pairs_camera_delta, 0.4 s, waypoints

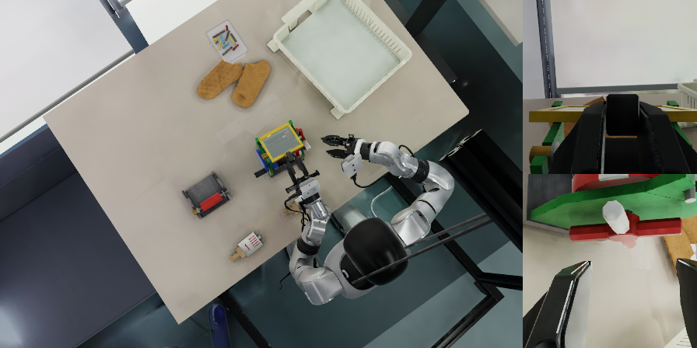R 194 -78 1355, -85 -14 51, -31 -66 -69, 39. L 82 -42 1296, -46 -88 -10, 88 -47 8, 14. Camera 1474, 0 -13 -99

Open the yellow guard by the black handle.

R: position x=+0 y=+0 z=+0 grip=-1 | L: position x=-17 y=-40 z=-48 rotation rx=+0.2 ry=+0.6 rz=+0.3 grip=-5
